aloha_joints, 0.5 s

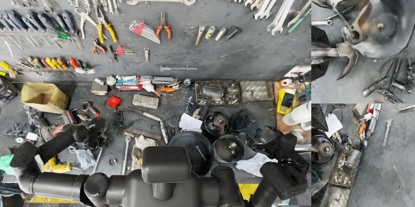R joints 22 -24 -71 -153 5 74 95, 271 -441 347, 76 30 -57, 38 -92 3, 95. L joints 107 95 76 -118 111 52 35, 228 370 14, -1 0 -100, -26 -97 0, 21. Camera 55 19 1273, 34 1 -94, 1 -100 -1
[1.874, 1.655, 1.318, -2.057, 1.931, 0.907, 0.616, 0.22, 0.384, -0.414, -1.232, -2.662, 0.082, 1.291, 1.657, 1.00]

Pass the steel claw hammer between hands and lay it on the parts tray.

[1.870, 1.661, 1.321, -2.055, 1.937, 0.911, 0.622, 0.00, 0.384, -0.414, -1.232, -2.662, 0.082, 1.291, 1.657, 1.00]
